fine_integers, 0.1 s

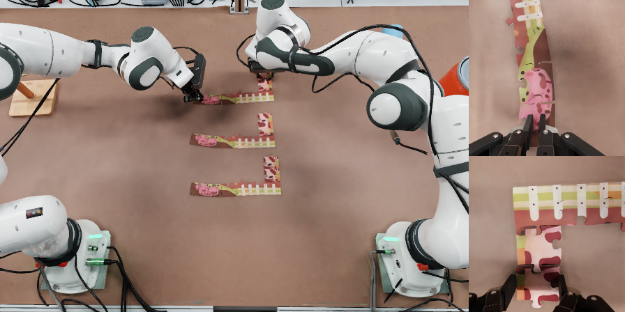R 647 -94 11, -1 0 -100, -5 100 0, 56. L 540 158 16, -3 -37 -93, -100 9 0, 12. Camera -87 6 1038, 35 2 -94, 1 -100 -2
64695,-9375,1112,741,-31317,72,5601,54037,15839,1584,19172,-20918,3695,1186

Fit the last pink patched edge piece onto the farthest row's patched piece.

64648,-9118,973,734,-31321,24,6631,53814,16017,1187,19181,-20984,3622,1227
